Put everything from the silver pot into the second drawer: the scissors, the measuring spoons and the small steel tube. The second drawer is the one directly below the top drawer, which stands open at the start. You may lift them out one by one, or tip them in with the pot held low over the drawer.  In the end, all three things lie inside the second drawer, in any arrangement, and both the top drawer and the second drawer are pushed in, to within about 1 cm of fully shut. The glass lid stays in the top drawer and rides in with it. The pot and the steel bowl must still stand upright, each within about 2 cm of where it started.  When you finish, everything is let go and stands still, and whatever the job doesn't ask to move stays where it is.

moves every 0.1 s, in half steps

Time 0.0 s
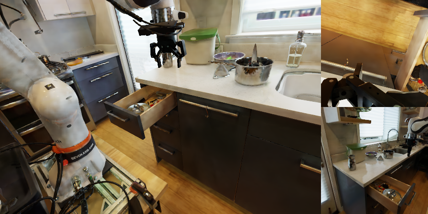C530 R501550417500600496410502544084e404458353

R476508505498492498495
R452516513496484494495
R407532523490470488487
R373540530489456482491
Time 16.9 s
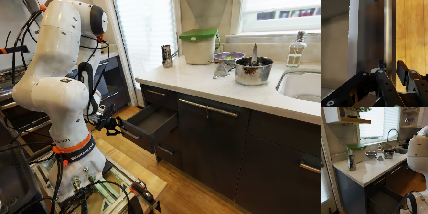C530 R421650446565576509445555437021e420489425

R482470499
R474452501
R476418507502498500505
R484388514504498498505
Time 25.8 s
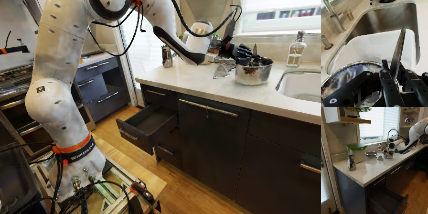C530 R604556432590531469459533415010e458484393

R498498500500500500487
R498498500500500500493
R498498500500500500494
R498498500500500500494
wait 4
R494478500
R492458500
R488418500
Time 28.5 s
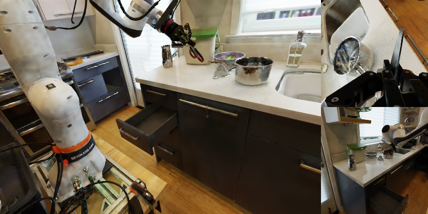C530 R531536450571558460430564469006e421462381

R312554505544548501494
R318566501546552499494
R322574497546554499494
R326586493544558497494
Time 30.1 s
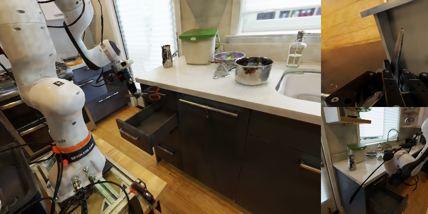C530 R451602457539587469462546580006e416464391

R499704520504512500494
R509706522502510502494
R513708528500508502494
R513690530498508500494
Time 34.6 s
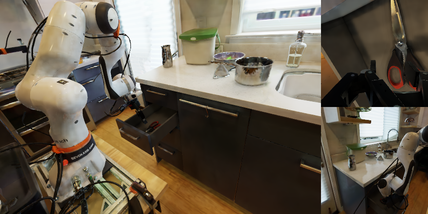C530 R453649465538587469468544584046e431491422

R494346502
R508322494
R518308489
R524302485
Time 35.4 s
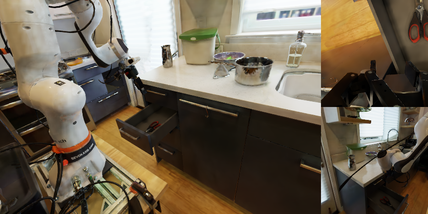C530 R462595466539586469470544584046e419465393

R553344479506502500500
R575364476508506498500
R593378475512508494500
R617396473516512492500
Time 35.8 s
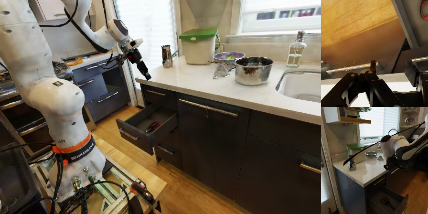C530 R475573462543586472476541588046e413460380

R633410474518514489500
R651418476522514485500
R663424483525512481500
R668428487527512479500
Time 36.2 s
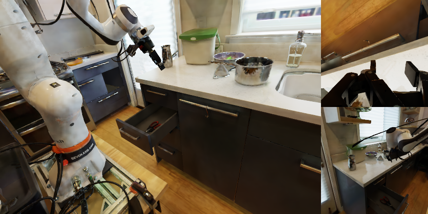C530 R497560456549584476488533594046e412459374

R672432489527512479500
R672438489527514479500
R676446489525514481500
R680460489523512483500
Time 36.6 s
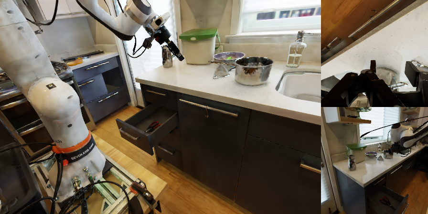C530 R522549449557581483499522598046e415459372

R686474491521512483500
R692492491518510485500
R698504492516510486500
R704516490514508488500
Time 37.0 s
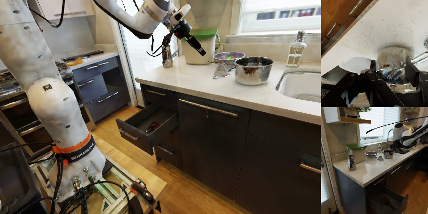C530 R547545442562577486507512599046e423461375

R708520488512508490500
R712524486510506490500
R714524486510506490500
R704524490508504490500
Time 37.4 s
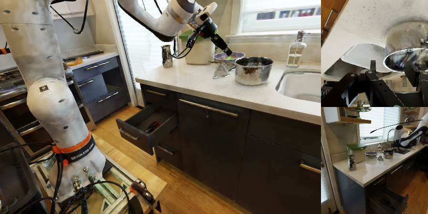C530 R574547434565575486514506599046e437466381

R694524494508502492500
R668522503508500494500
R644520508506498494500
R612516515506498494500
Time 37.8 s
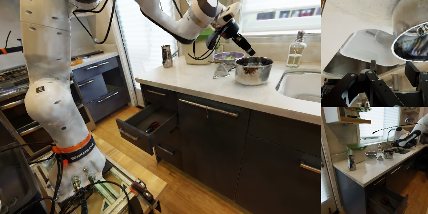C530 R594548430567573486518502598046e450474385

R586514518504496496500
R557512524
R541510523
R531510523
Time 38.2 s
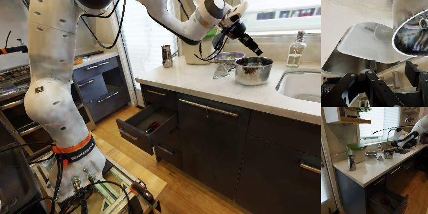C530 R600548430568572487519500598046e454477386

R525512521
R523512521
R523514519
R522512517
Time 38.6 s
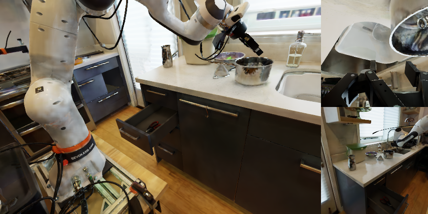C530 R602549431568572488517500598046e455479387

R518510513
R512504506
R506500502
R500496500
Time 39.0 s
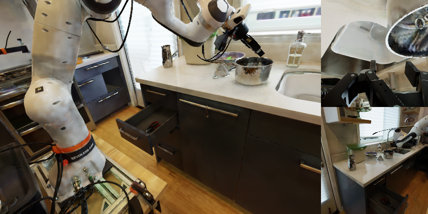C530 R604551433568572489516500599046e457481388

R496496498
R494496498
R494498498
R494498498
R494498498
R494498498
R494498498
R494498498
R498512498
R502524498
R508548498
R516572498
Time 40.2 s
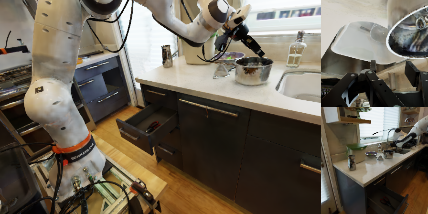C530 R604552432568572489516500599046e458481388

R522586499
R526590501
R526580503
R528568503
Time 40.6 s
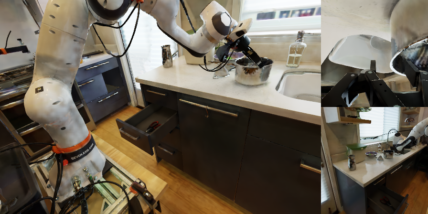C530 R606564431567574489515500599046e462485389

R526550505
R526540507500502494500
R524528509500502494500
R522520509498502494500
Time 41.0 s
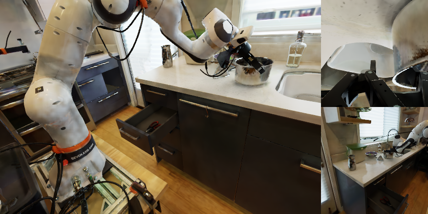C530 R607570431566574490515500599046e464488390

R520512509498502494500
R518508509498502494500
R516506508498502494500
R516506506498502494500
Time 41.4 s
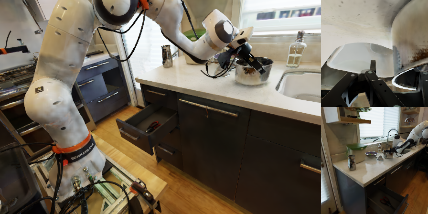C530 R608571431567573489516500599046e464489391

R514506506
R510504504
R506502502
hold
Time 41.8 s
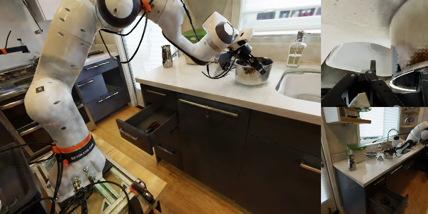C530 R610572432568572488516500599046e465491392

hold
hold
hold
hold
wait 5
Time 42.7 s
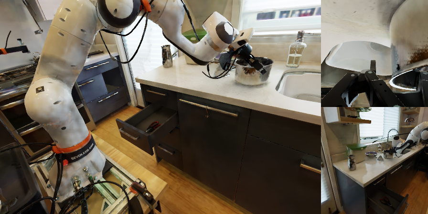C530 R610571432569572488516500599046e465491392

R496500500500500500460
R496500500500500500460
R496500498500500502460
R496500498502500502468
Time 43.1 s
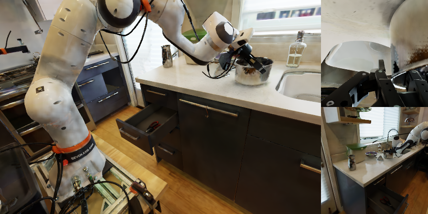C530 R610571432569572488516500599017e465491392

R496500498502500502478
R496500498502500502487
R496502496500500502490
R496500496500500502490
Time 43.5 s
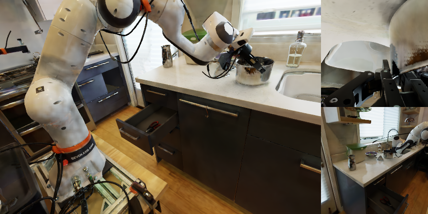C530 R610571432569572489516500599010e465491392

R496500496500500502490
R496500496
R496500498
R496500498
R496500498
R496488498
R496476498
R496454500
R496432500
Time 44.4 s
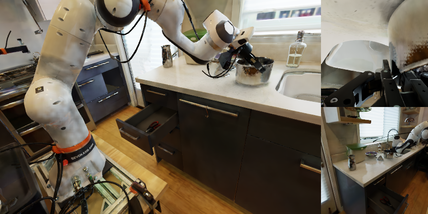C530 R610570432568572489516499599009e465490391

R474412493
R452402487
R415404480
R385400479
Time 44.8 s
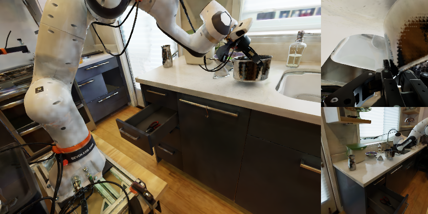C530 R603562429567574489515501599008e459483388

R352412484500504496491
R332424487502508494491
R316440493504510494491
R312450495506512494491
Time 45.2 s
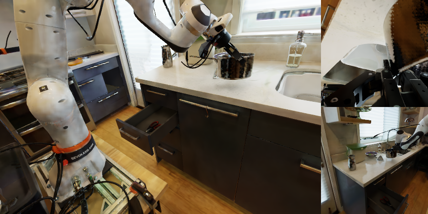C530 R581556429566574487516503599008e443470383

R312454495506512492491
R318454495506512492491
R324452497504510490491
R328452499504510490491
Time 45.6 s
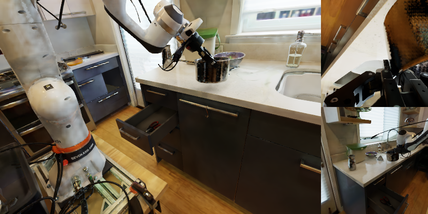C530 R552557429564575484519505598008e426461374

R332452503504508488491
R334452507504508488491
R338452511502506488491
R342452513502506486491
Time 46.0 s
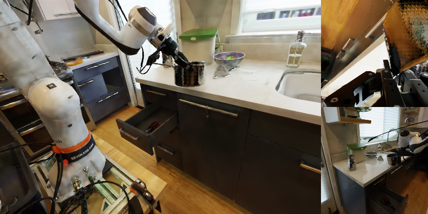C530 R525559430564575481520508598008e412458364

R345454516502504486491
R345458520504504488491
R349462522502504490491
R353466526502504490491
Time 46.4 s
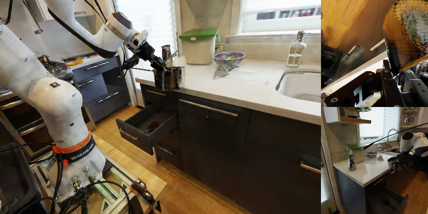C530 R498561431564573478519513597008e401458355

R369480532500500490491
R383494537498496490491
R405518543492490490491
R421536550488486490491
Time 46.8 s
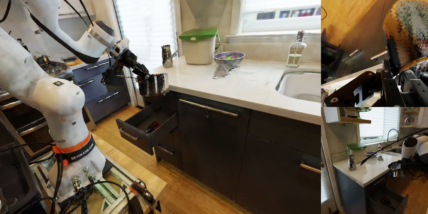C530 R478567433566571476514520597008e397459353

R442560558484480492491
R458582569480476493491
R476592575478474491491
R486596582478474491491
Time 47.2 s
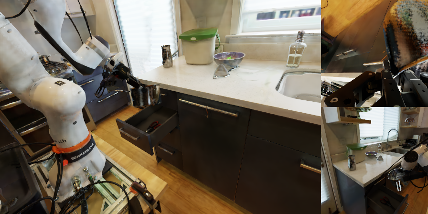C530 R469581434570567475501534594008e401458363

R492584584484476494491
R497568588488480496491
R504540586496486494491
R510520582502490494491
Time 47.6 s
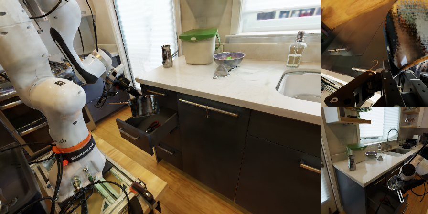C530 R465595437572565475491545589008e408459377

R514498574506494492491
R516484566510498490491
R516476562510500490491
R516472558512500490491
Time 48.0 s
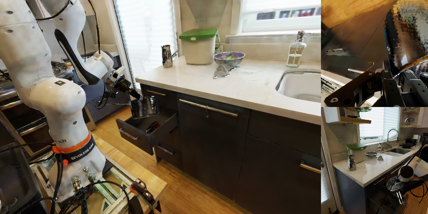C530 R465597439572565475489546588008e410460381

R516472556510500490491
R516472554510500490491
R515476548510500490491
R511484536506500492491
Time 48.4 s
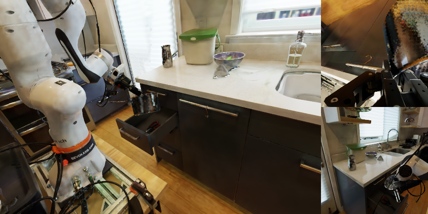C530 R466594444574564478490543590008e411460382

R507494518
R504500504
R502502496
R502502494
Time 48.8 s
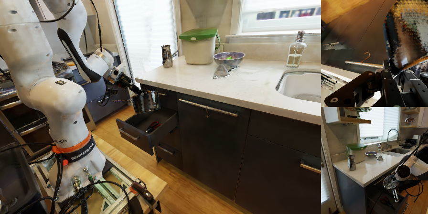C530 R467594446575563478491542590008e411461384

R500498496
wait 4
R500498496
R500498496
R502500502494496500491
R502504506486492500491
R503512518472484499491
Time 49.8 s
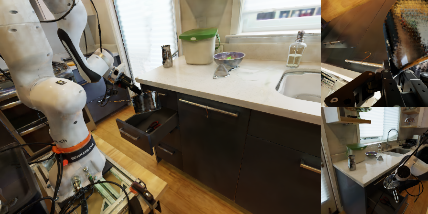C530 R467593446576561478489545589008e412461385

R503520528460478499491
R503530540452472499491
R503538548446470498491
R501542552442470498491
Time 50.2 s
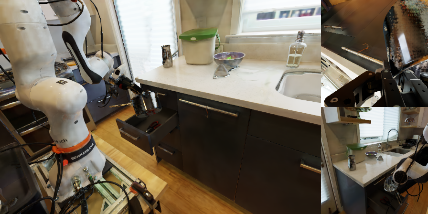C530 R468595450580554476480563575008e414464392

R500544554440472498491
R496544556440474498491
R494544558438476496491
R488542560436478496491
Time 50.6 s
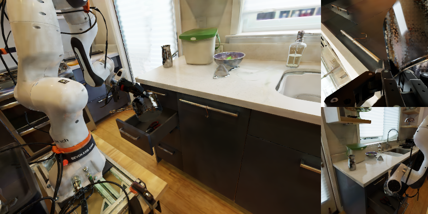C530 R468598456585545473474581552008e417471404

R484542562434480496491
R482544562432484496491
R484544560430486496491
R486546558430488496491
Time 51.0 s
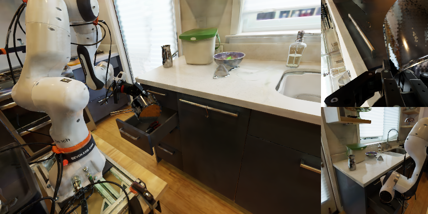C530 R466601465589533470473593524008e418481417

R488548554428490498491
R491548552428494498491
R493548548426496496491
R495550546426498496491
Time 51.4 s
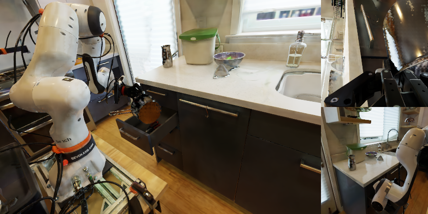C530 R464605473592521467475597493008e417493428

R495552544426500496491
R495554542424502496491
R495556542424504496491
R493554538428506496491
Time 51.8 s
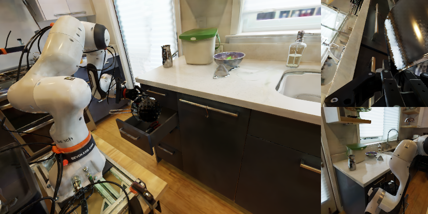C530 R463610480593508463478590463009e413508436

R493550534432506494491
R493544526440506494491
R495538520448506495491
R498532510460506497491
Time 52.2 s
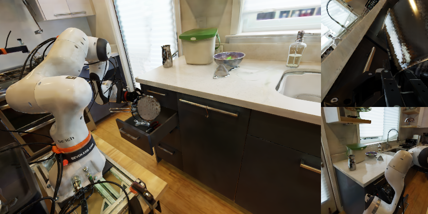C530 R461614485593497463480580444009e410521441

R500528504468506497491
R502522498476506499491
R504518494480506499491
R504516490482506499491
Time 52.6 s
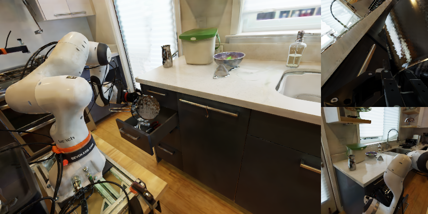C530 R461615486592494462480578440009e408525442

R504516488482504499491
R504516488484504502491
R504516486484504502491
R504516488486504500491
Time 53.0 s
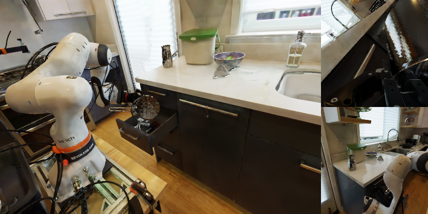C530 R461616486592492461480575437009e408527442

R502512492492502500491
R500506496
hold
R498496502
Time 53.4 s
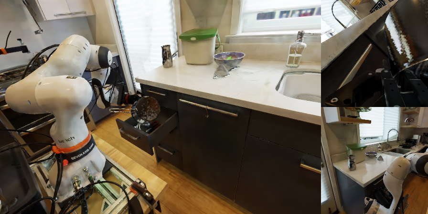C530 R462618485592491461479573435009e408529443

R500494502
R500496500
hold
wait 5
R502482488514500502491
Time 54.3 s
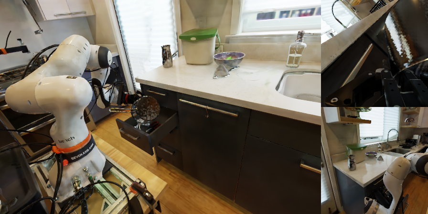C530 R461617485592491461479573435009e408528442

R505468478528500503491
R509440458554500506491
R512420440574498512491
R516408420592500517491
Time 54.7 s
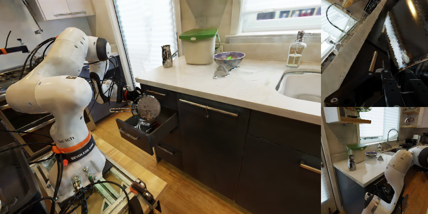C530 R463610483592499460481587454009e411516439

R519396406600502517491
R519398392604506517491
R517404384606510515491
R513416380608514513491
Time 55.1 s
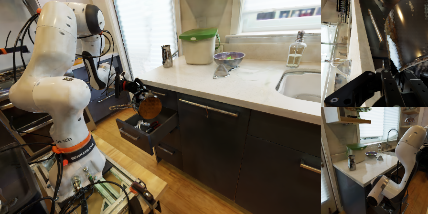C530 R467596472590524462475597502009e416488423

R509424380608518513491
R503432388608524511491
R497438396606530511491
R489444408604538509491
